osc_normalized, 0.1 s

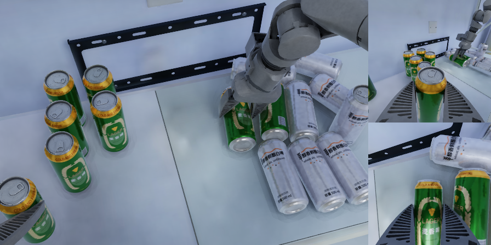R 619 -35 38, 16 20 -97, 17 -97 -17, 70. L 283 345 186, 86 -32 -40, -34 -94 2, 70. Camera 24 36 826, 57 6 -82, 10 -100 0

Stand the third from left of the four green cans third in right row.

[-0.040, -0.004, -0.002, 0.000, 0.015, 0.005, 0.01, 0.000, 0.000, 0.000, 0.000, 0.000, 0.000, 0.51]
